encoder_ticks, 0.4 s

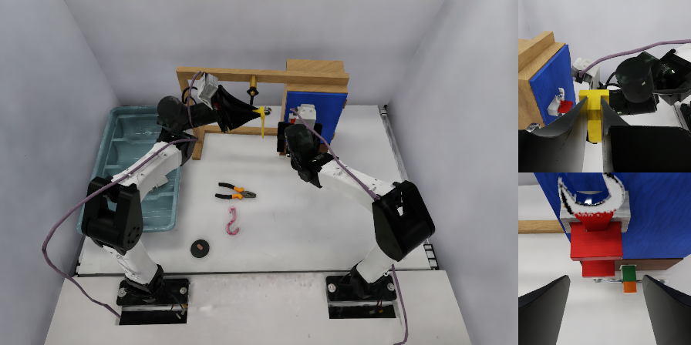R joints 32 94 62 4 34 15, 433 -134 187, 92 -7 -37, -8 -100 1, 77. L joints -21 98 74 51 60 -25, 367 6 383, 11 -97 23, -99 -11 2, 14. Camera -167 10 942, 53 -2 -85, -2 -100 1
2415,3113,2757,2098,2430,2222,77,1809,3167,2891,2631,2735,1761,14

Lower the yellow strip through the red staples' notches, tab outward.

2400,3154,2800,2117,2407,2209,78,1809,3161,2890,2631,2735,1762,0
